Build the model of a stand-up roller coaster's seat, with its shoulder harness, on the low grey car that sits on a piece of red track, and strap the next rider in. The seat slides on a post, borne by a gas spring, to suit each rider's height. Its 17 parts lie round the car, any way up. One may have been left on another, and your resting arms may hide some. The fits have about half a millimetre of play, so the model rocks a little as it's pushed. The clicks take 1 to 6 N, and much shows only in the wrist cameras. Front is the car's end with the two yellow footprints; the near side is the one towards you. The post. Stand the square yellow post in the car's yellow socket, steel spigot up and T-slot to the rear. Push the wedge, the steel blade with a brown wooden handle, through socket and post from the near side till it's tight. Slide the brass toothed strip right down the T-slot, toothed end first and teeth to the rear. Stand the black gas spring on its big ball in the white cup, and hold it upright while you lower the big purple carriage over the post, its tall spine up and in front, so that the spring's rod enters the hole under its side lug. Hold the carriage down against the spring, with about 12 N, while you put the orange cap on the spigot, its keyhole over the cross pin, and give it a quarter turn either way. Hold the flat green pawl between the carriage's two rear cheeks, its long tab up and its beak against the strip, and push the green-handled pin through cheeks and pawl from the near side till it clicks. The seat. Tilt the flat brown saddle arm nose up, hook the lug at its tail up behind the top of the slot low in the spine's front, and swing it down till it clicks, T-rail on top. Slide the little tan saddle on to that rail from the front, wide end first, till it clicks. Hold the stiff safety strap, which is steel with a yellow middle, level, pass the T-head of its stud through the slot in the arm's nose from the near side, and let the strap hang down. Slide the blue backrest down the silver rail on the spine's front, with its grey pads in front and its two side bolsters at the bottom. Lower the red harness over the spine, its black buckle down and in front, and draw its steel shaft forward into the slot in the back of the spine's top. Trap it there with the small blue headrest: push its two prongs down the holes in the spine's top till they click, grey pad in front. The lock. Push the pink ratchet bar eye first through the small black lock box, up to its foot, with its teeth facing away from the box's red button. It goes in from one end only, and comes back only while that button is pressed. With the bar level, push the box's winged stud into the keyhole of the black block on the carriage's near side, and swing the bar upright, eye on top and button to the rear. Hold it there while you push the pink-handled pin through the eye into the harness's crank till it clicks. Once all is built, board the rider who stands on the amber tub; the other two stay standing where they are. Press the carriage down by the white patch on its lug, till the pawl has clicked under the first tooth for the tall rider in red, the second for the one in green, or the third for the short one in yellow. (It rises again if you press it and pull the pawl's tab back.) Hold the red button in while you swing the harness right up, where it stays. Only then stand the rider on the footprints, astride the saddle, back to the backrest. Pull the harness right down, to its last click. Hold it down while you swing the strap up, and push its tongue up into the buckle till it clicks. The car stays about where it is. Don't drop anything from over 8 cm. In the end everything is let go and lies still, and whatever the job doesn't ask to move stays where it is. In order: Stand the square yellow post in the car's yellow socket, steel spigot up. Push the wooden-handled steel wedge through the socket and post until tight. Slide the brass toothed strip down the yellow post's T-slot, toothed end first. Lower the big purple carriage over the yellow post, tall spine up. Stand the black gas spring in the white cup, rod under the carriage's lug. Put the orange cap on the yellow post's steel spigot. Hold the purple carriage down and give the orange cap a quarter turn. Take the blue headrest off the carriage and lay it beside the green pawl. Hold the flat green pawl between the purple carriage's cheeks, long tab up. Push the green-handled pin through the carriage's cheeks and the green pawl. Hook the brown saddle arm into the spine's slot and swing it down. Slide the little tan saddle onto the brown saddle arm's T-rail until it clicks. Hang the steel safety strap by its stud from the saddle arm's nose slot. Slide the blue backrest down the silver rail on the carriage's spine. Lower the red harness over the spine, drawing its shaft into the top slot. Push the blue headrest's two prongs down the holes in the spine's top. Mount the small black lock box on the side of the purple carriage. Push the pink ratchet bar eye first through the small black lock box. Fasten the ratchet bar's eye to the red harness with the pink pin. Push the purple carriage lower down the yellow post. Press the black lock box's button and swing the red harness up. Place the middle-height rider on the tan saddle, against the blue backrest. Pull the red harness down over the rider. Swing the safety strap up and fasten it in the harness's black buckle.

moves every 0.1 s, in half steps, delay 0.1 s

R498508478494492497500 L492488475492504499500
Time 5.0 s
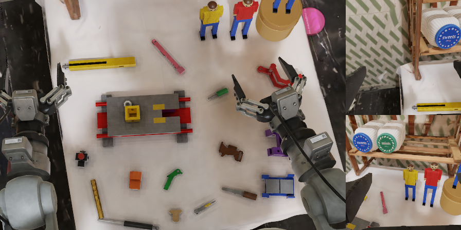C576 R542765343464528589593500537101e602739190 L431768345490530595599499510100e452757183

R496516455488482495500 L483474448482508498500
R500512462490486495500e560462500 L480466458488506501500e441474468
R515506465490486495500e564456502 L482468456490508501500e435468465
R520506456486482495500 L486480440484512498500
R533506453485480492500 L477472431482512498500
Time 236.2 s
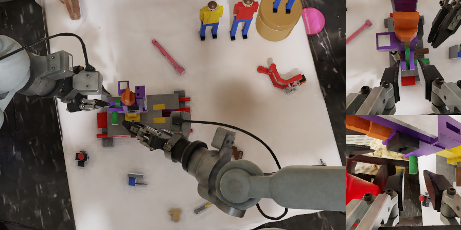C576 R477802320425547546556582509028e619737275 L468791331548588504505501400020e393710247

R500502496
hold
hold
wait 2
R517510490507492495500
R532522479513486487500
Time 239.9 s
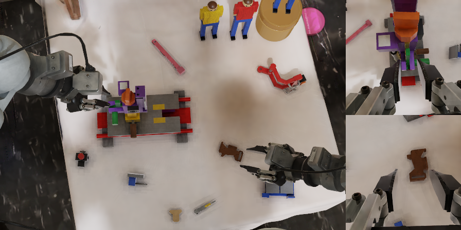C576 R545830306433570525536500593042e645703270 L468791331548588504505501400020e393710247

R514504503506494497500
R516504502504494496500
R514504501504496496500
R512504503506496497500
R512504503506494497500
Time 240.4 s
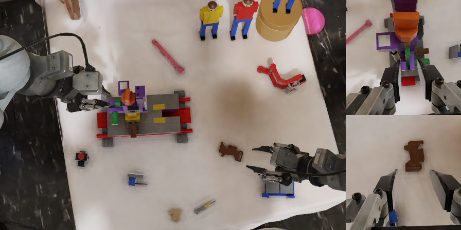C576 R548831306434571526531495595042e645702270 L468791331548588504505501400020e393710247

R510502503
R506500503
hold
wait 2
R483514506
R469528511
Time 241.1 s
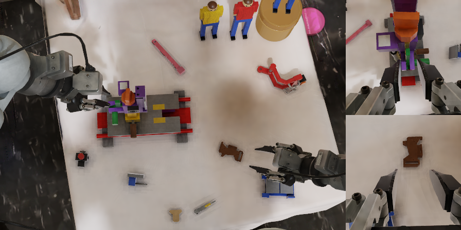C576 R549833306435571526530493595042e644703271 L468791331548588504505501400020e393710247

R465530511
R477524514
R487518513
R489512511
R493506509502500500460
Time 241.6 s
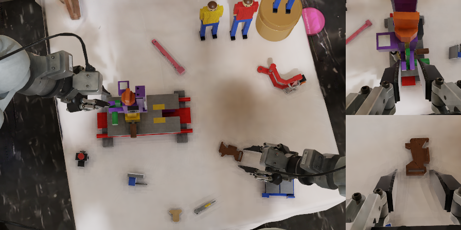C576 R543838307434571525529494595042e641709272 L468791331548588504505501400020e393710247

R497502508502500500460
R499500508502502500469
R497498506500502500476
R498498504500500500476
R498498502500500500476
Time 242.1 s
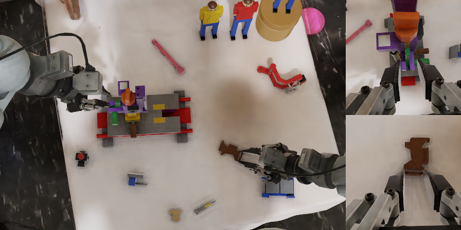C576 R543839308435571526530493595026e641709272 L468791331548588504505501400020e393710247

R498478502
R498456502
R500446504
R498448502
R496470500
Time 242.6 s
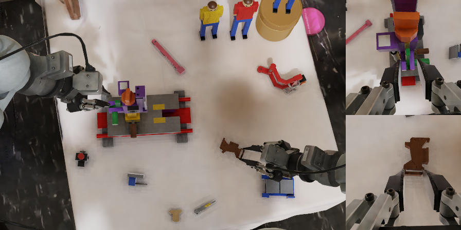C576 R543830308435571526530493595026e643704272 L468791331548588504505501400020e393710247

R496488500
hold
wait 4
R491500491510494497490
R483500484519490492490
R469494487525486488490
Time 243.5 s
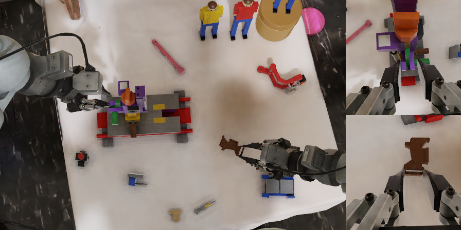C576 R542828309436571528527487595026e644703271 L468791331548588504505501400020e393710247

R462486498527484489490
R458478514529484489490
R464478523531484487490
R463476527531484487490
R467478527529484489490
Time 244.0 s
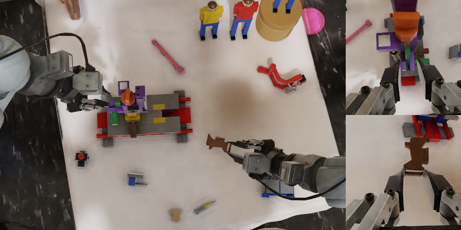C576 R534824313440570539509457590026e642706273 L468791331548588504505501400020e393710247

R467476529529484489490
R469478531531484487490
R467476529531484487490
R469476529531484487490
R469476529531484487490
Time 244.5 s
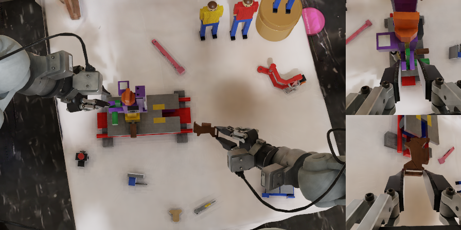C576 R526819321442564550490433574026e639709276 L468791331548588504505501400020e393710247

R469478529529484489490
R469476527529484489490e487518505
R471478527531484487490e487520505
R471478527531486487490
R469480525529486487490
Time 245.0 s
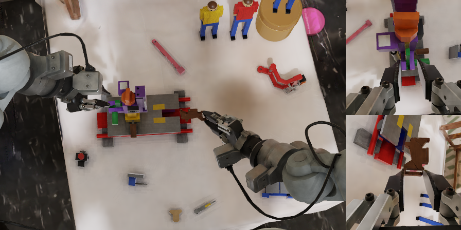C576 R519812329441555559472418549026e636713279 L468791331548588504505501400020e393710247

R469478527530484485490
R469476525532484485490
R468474523531484487490
R466478517529484487490e485518505
R467476511529484487490e488520501
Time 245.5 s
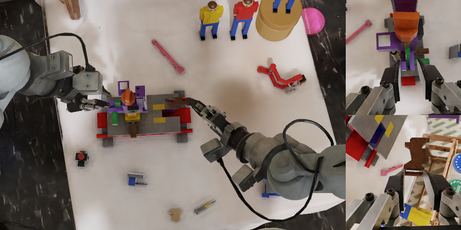C576 R510805335439545564456413519026e631716283 L468791331548588504505501400020e393710247

R465474505529486487490
R471480493525486488490
R473486485521488490490
R487496489511494495490e499516486
R493500491e504514480
